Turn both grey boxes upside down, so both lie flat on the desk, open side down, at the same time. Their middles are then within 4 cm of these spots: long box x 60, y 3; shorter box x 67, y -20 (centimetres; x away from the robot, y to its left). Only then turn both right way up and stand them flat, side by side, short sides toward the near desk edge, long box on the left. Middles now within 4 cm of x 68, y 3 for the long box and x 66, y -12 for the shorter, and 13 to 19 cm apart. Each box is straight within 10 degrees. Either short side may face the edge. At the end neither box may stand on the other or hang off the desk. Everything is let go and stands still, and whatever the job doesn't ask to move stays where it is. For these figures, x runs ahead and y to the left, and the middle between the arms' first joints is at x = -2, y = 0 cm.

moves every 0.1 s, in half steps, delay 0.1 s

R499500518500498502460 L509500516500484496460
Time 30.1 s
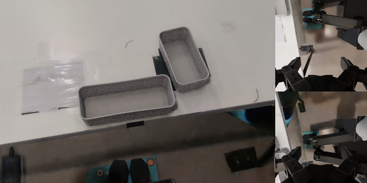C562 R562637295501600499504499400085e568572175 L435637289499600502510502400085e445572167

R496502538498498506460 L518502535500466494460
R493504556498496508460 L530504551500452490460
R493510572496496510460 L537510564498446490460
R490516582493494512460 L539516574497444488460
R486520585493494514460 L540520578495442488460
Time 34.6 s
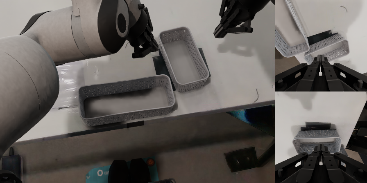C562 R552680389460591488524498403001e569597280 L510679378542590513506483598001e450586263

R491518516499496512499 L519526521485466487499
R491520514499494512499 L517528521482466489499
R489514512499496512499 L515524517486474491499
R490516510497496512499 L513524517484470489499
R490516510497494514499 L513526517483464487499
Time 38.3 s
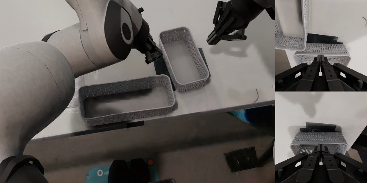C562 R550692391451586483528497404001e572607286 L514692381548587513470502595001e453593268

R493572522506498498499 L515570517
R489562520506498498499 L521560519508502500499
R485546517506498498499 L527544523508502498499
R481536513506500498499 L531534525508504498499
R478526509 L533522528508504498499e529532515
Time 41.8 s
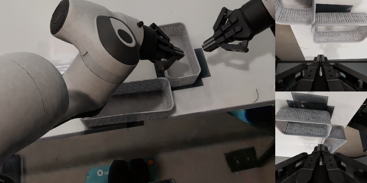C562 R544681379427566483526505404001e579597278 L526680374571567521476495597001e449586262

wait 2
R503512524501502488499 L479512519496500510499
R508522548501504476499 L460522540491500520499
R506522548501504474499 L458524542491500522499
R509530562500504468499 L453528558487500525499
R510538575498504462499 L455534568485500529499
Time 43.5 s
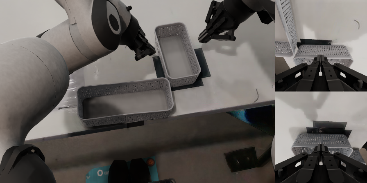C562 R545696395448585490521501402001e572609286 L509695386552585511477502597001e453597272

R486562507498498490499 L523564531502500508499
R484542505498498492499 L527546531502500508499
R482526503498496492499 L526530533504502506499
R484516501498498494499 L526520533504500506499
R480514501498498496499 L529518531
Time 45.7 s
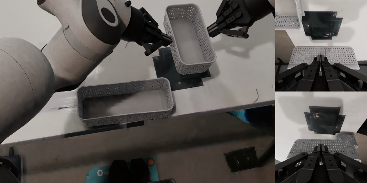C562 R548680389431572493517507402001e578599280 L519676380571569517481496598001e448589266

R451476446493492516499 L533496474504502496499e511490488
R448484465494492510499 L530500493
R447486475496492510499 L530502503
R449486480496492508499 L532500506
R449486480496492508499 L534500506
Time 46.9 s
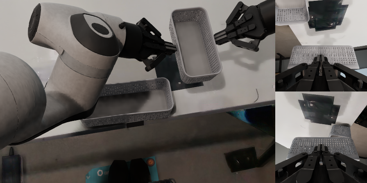C562 R550675380419559498516519403001e583591272 L521673372578557525483482597001e444582259

R466468424541490532499 L548470454551514486499
R461474434543488530499 L544470462553514488499
R459476442543488528499 L541470470553516488499
R458478450545486526499 L541470476553516488499
R460480454545484526499 L543468480553518486499
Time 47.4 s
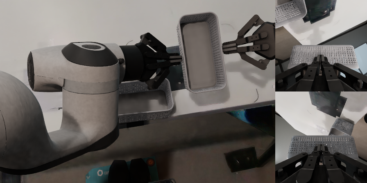C562 R552671371410542511512549413001e587584264 L523672364583542537487452586001e441579254

R462480460547482526499 L543466482555520485499
R462478462547482526499 L543464486555522485499
R462476466547480526499 L543462490555522487499
R461478470549480526499 L542464494555522487499
R461480476549478524499 L542466496555522487499
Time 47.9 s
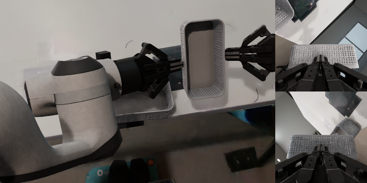C562 R552670367405527517509574433001e590583261 L524671361587528541493426567001e439578254

R461484480549478524499 L542470498555524487499
R461488484551478522499 L542474502555524487499
R463490488551478522499 L542478506555522487499
R462494490551478522499 L542482508555522489499
R464494492551476522499 L542482510553524488499
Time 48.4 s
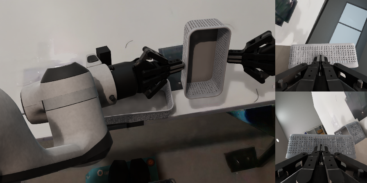C562 R552668364402515517507592461001e593584262 L524668359591515538499408538001e436579255

R464494496553476521499 L544482510555524491499
R466496502553476519499 L543482512554526493499
R468498506553474517499 L545482514554528495499
R468500506553474515499 L545484516554530495499
R470502507553472513499 L547488518554530495499
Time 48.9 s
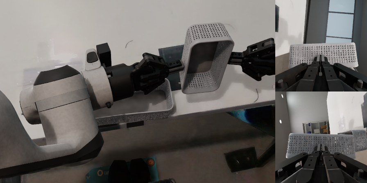C562 R552667363401504513503600493001e596588264 L524668358594505532503400507001e434582259

R472506505554472511499 L547492518554530497499
R472508503556472509499 L547494518556530497499
R474510503556472507499 L549496520556528499499
R474512503556472507499 L549496520554528501499
R476514503554472505499 L549498520554528503499
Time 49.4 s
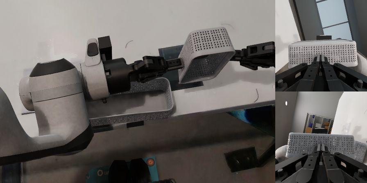C562 R551666364400499505500596527001e599593268 L524668360597500522506404473001e432587263

R476514505554472503499 L551498518554528505499
R478516507554474501499 L553498517554528505499
R478516507554474501499 L553500515554530507499
R480516509554474499499 L551502512554530507499
R479516511552474496499 L551504514552532508499
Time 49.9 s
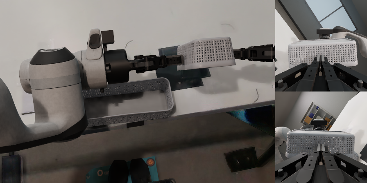C562 R551667365400501497499582558001e601597271 L524668362599502513510419443001e432591266

R481518513552474494499 L551508514552530510499
R483522517552476492499 L551514516549530512499e538540538
R485526521553476490499 L551520516549530514499
R487532525551478488499 L551526520549528518499
R489538529551478484499 L549528524549526520499
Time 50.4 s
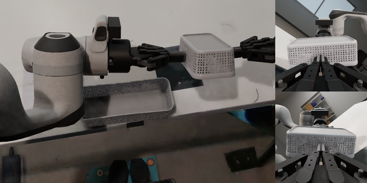C562 R552668366401509490497558581001e601599272 L526668365599510504509442419001e435593269

R488544537549480482499 L551534530547526522499
R488548541549482480499 L550542534547524526499
R488552547545484476499 L552550537545524530499
R490552550543484472499 L554556539542522534499
R491556554540486468499 L558564541538522538499
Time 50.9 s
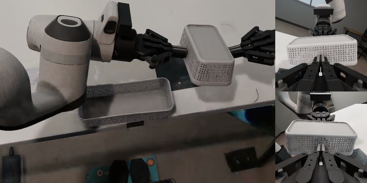C562 R555674370404526488497531595001e599600274 L527672370597526500508469405001e439595271

R491558556538486464499e489522520 L560570545534522542499
R493564558532488459499e489520520 L562578547530520545499
R491564558530490457499 L564584549526518547499
R489562556524492459499 L562592545520514551499
R488566551520494457499 L562598541512512553499
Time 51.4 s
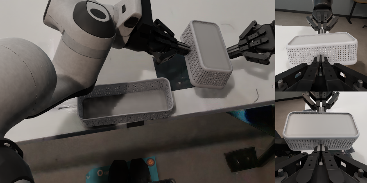C562 R558685378416553493497509600001e597600275 L530681378586551502506493400001e447598273

R480566539514494455499e475506517 L559600533505508554499
R475566529510494452499e471502513 L557598527501506554499
R471558519504496462499 L553590521500504544499
R467546512499500474499 L549582514498504534499
R466526508497500486499 L548564510497502522499
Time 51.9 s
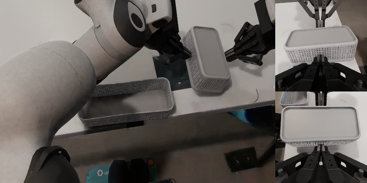C562 R561699383435576497496500600001e593600276 L532693382567574503504500400001e458603274

R464520506496500492499e502516510 L546560506497502514499
R466518508494502496499e508520510 L546556504497502512499
R463512510 L546550504498502510499
R463512512 L546548504498502510499
R463514512496502504499 L546546506498502508499
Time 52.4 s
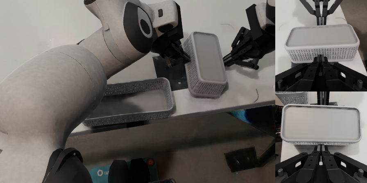C562 R561704383441581497495500600001e593600276 L533699383562578503503501400001e461606275

R463512512 L546542506498500508499
R463516512e525534511 L546544506498500508499
R463518512496502504499e529538511 L546544504498500508499
R463520512496502506499 L548544504498500506499
R465520510496502508499 L550540504498502506499
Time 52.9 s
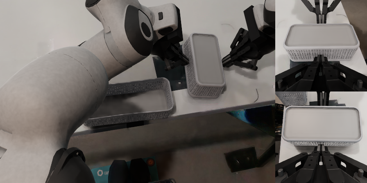C562 R561705383443582498495499600001e595601276 L532702383561579502504500400001e462608276

R465520510496502508499 L552534504498502506499
R465518510494502506499 L552530504498502506499
R465518510494502504499 L552526504
R465518510494502504499 L552524502
R465518510494502504499 L552522502
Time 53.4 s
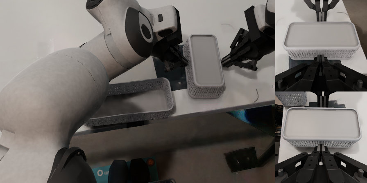C562 R560705383442581498496499600001e597602276 L532704383561579502504500400001e462609277

R465518510494502504499 L552522502
R465518510494502504499 L552522502
R490510510496502502499 L530516503498500508499
R512500509498504498499 L510510504498500510499
R528490507 L494498502498500510499
R542478504e533508490 L480488499498500510499
R542448502e531496481 L474456497498500510499
R538422500496502496499 L468430492497500512499
R515404487495500488499 L443410475495498512499
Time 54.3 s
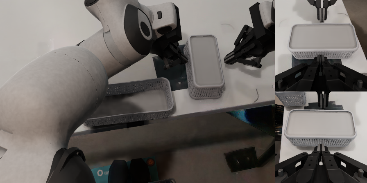C562 R563701384441581500496498600001e599601274 L531700384561579503504502400001e461606275

R495394476495498480499 L420400458493494514499
R477414469493498478499 L400424445493494514499
R470438459493498478499e472442465 L391452437493494514499
R472464455493498478499e478452467 L391476433491496514499
R488486463493500484499 L417498442493498512499
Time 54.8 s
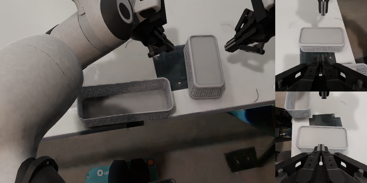C562 R558684381447585499493497600001e596592269 L518683381559580506507502400001e456593268

R492496468495502486499 L423506444494502510499
R493500472497504488499 L422506448496502510499
R489498471499504486499 L414504448498502508499
R493496476499504488499 L428502457498502508499
R489494475499504486499 L424500454498502506499
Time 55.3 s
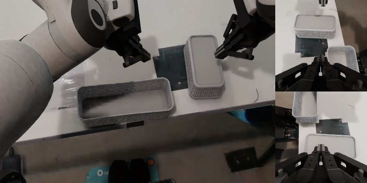C562 R551683375451587496491499600001e593587265 L504682373556582505509500400001e451585261

R487494473499504486499 L422500454
R483494473499504486499 L414502450
R491496480501504488499 L432502459
R487496479501504488499 L428502457498500502499
R485498479501504486499 L428502457
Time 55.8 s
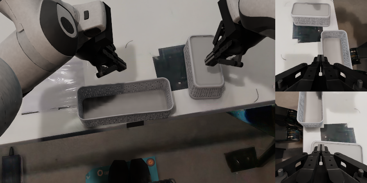C562 R545683370454589495489500599001e590583262 L490682366555584506510500400001e447579255

R479498477501504486499 L420502452
R485496483501504488499 L436502461
R483498481501504488499 L432502459
R483498481501504488499 L430502459498500502499
R479498481501506486499 L424504456
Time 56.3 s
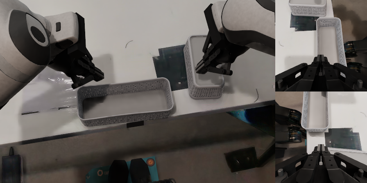C562 R538684365457590495488500599001e586580260 L476683360554584506511500401001e443576250

R485498485501506488499 L436502463
R486496489501504488499 L442502465
R490496492501504488499 L451502470
R494496496501504488499 L459504474
R496496500500504490499 L465504478498502500499
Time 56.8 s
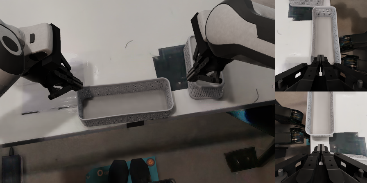C562 R533685360460592494487500599001e583578258 L464684354553585507512500401001e441573246

R498496502502504490499 L471502483
R500496504502504490499 L475500485
R504494504502506490499 L479500487
R504494504500506490499 L481498487498502500499
R504492506502504490499 L480500489
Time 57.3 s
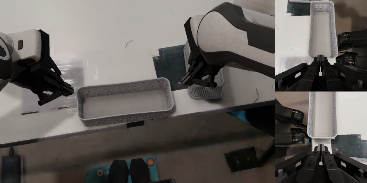C562 R531686358462592494487501599001e582577257 L459686352553585507512500401001e440573245

R502492506502504490499 L480498489
R504492508502504492499 L482498489
R506492510502506492499 L488498491
R509490512500506492499 L492496494
R511490513500506494499 L496496496
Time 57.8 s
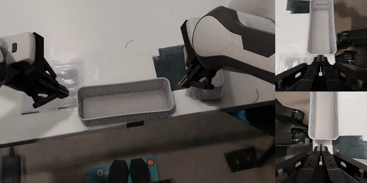C562 R529686357463593495487500599001e581577256 L457686350553585507513500401001e439572244

R511490515500504494499 L496496498
R511490515500504494499 L496496498
R509490512502504494499 L496498498
R505490512
R504492510
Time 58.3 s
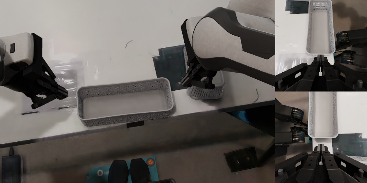C562 R531686358466594495488501599001e581576256 L456686350553584506512499401001e439572244

R502496508
R500500504 L502500504
L502500504
R500504500 L502500504
L500500504
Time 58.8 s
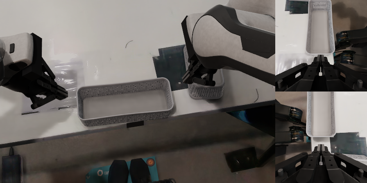C562 R531685359466594497489500599001e580576256 L456685349553584506512499401001e439572244

L498500504
L498502504
L498502502
L498504502
hold
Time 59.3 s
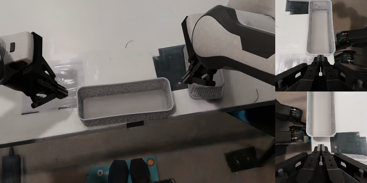C562 R531685359466594497489500599001e580576256 L456685350553584506511500401001e439572244

hold
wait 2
R492530502 L496532504500498500499
R486560505498498502499 L492560506500496500499
R484588507 L496588510
R479606511 L499608518
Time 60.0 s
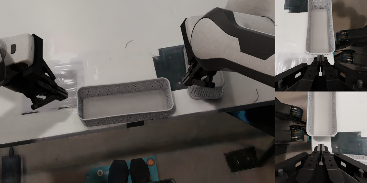C562 R531688358468594495488501599001e580577257 L456688349553585505511499401001e439573245

R481586513 L503586518
R479572511 L515572519
R480556509 L523554521506498496499
R478536509 L529536523508498496499
R476524509 L533524522508496496499
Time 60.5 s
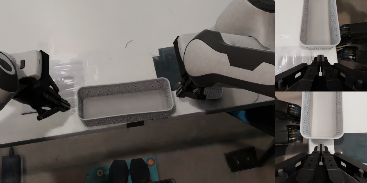C562 R528702358466594493487502599001e583583265 L455703349551586503511497401001e439578253

R474512509 L533514520508496496499
R474506509 L531508519506496494499
R472504509504502502499 L533504518506498494499
R470504507504502504499 L533504518506498492499
R462502504502502506499 L541504518504498492499
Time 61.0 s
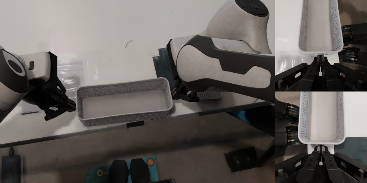C562 R525704358467594494487502599001e582585267 L459704350551586503511497401001e440579254

R454502504502502508499 L549504518504498490499
R454500504502502508499 L549500516504498490499
R454496502502500508499 L549496514504498490499
R454486500502500510499 L550484508505498488499
R454474498502500510499 L550472502505498488499
R454454494499500518499 L550452498505498480499
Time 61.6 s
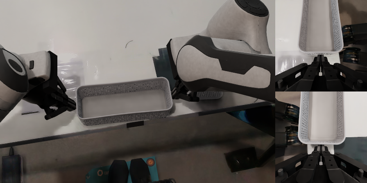C562 R525704358467594494487502599001e582585266 L459704351551586503511498401001e440579254

R454434490497500528499 L550430492505498472499
R457426486494500544499 L551422490506500462499
R457424486491498554499 L549418490506500454499
R457432488491498562499 L548426494506500448499
R456440492491498564499 L546436498506500448499
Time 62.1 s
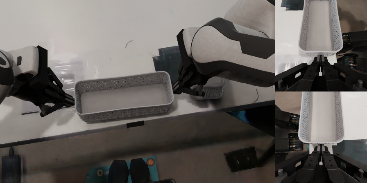C562 R525696358454588492488503599001e587584264 L459697350561579505512497401001e437577252

R452448500487498567499 L542442504504500448499
R450450506485498569499e605582527 L540444510502498448499
R447448516481500569499e606600537 L535448518499496446499
R445444523477500571499 L533454524495494446499
R447450522483500557499 L533470524496494458499
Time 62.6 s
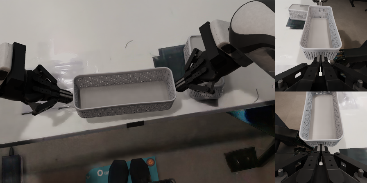C562 R526690357431570484487509599001e600591265 L460687349580560504512492401001e433578252

R451456520490502544499 L535484524499496470499
R453462514497502530499 L537492522503498482499
R456462506501500522499 L539490518505498486499
R458458500501500518499 L541488514505498486499
R458458498501500516499 L541486512505498486499
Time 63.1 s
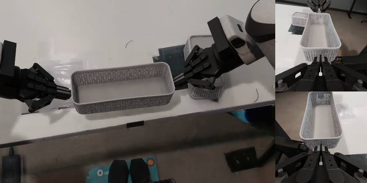C562 R524689360421558481486513598001e607600269 L459686350585552504512488402001e430580255

R458460496501500516499 L541488512505498486499
R458462496501500516499 L542488510505500486499
R460462494501500516499 L542488510505500486499
R460464494501500516499 L542488510505500486499
R458454500491500528499 L541478514497496474499
R456446506480500541499 L539470516492492462499
R453440512470502549499 L537464520482488453499
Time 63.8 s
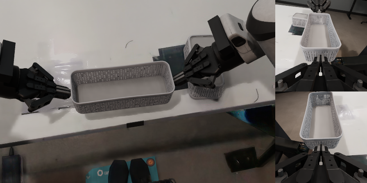C562 R524688360420556480485514598001e608602269 L459685350587550504513487402001e429581255

R453442520461506554499 L535464522476486449499
R451448526456508550499e526598541 L535464526470484451499
R453452528452510546499 L535464528466484452499
R453452528448512540499 L535464528462484456499
R453448528448512536499 L535464526460482456499
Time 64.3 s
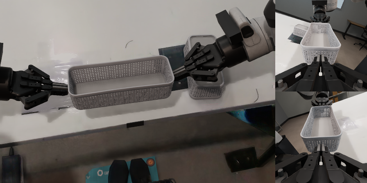C562 R523683361410533472484534593001e611612273 L458680350596529505515468407001e424585259

R455448524447512529499 L535464524458482458499
R455450520447510526499 L537466522456482460499
R457454518447510522499 L537468520456482462499
R457458516447512520499 L539472518454480464499
R459462514447512516499 L539474514454480466499
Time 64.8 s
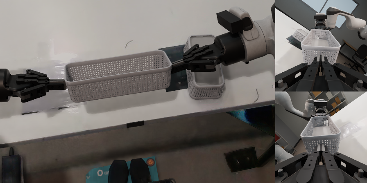C562 R521679364405513472486561578001e612620276 L458677352599513510516441421001e421588261

R459466510447512514499 L542478508454480466499
R462468506447510512499 L542482504453478468499
R462470504447510510499 L542482500451478470499
R462472500448508508499 L542484498449478470499
R462472498446508505499 L540482496449478472499
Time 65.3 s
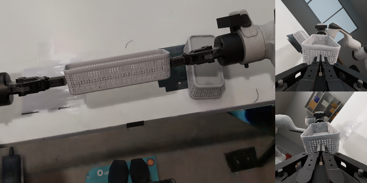C562 R521677367403503477490583555001e612622277 L458676353598503519513419444001e419588261

R462474494446508503499 L538478494449478476499
R462476492446508499499 L538476492449478478499
R464478490448510496499 L538476492449478480499
R464480490448510492499 L538476492449476482499
R467480488448510490499 L537478490447476483499
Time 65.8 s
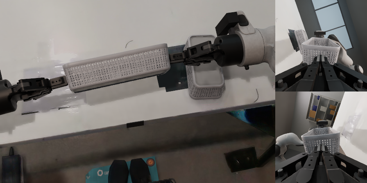C562 R520676368402497482492597525001e612622277 L458676353596497529506404473001e420587259

R467480484449510486499 L537478488447476485499
R469480484451510484499 L539480484447476485499
R469480484451510482499 L539482484447476485499
R467482482451510480499 L539484484447476485499
R467486482451510478499 L539486484447476487499
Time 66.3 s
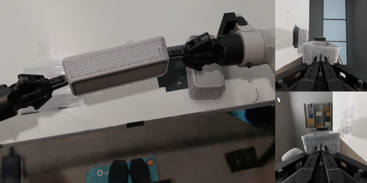C562 R520675370401499488500600493001e611617276 L459675353591501541499400505001e422581254

R465488482451510478499 L539488484447476487499
R465490482451508476499 L539488484446476489499
R465492482451508476499 L539490482444476489499
R465492482451508474499 L541490482444478489499
R465492482453508472499 L541492482444478491499
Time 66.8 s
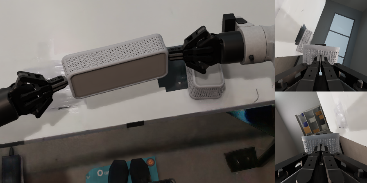C562 R520675371401508492511592463001e608610275 L458674352586510550489407536001e426576247

R465492482453508472499 L543492480446478491499
R465492482455506470499 L543494482446478491499
R463494482455506470499 L543494480446478491499
R463496482455506468499 L543496480446478493499
R461498484458504466499 L543498480446478493499
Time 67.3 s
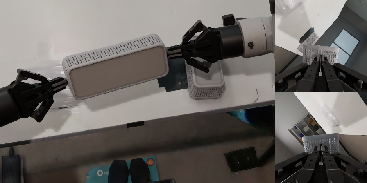C562 R520676372403522492522574437001e602603274 L458675351580524555480425563001e431571241

R461500486458502464499 L545498480444480493499
R461500488460500464499 L545500480444484491499
R458502492460498464499 L545502480444486493499
R456504492460498464499 L543506482444488493499
R454506494460496466499 L541508488444488495499
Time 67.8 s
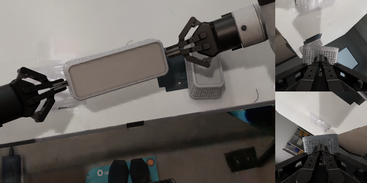C562 R519678373409540488532548419001e594599275 L458676351574540554468450581001e435569236

R456504494460496466499 L540510496444488497499
R456506498462494464499 L538514502444488499499
R454510502464494464499 L538518506446488501499
R449522510470492463499 L538530510448486508499
R445534515476490463499 L535542512449484512499
